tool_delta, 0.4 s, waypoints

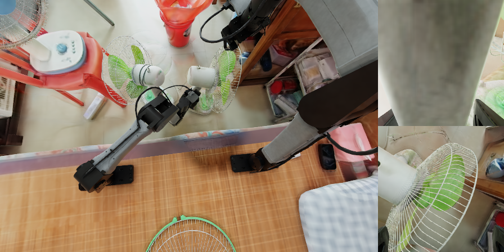R 187 366 392, 0 95 31, 80 -18 56, 91. L 73 758 385, 49 23 84, 81 24 -53, 56. Camera 901, 5 98 21, 100 -5 0

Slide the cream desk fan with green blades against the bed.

R500500500500500500501 L508529485464513505462
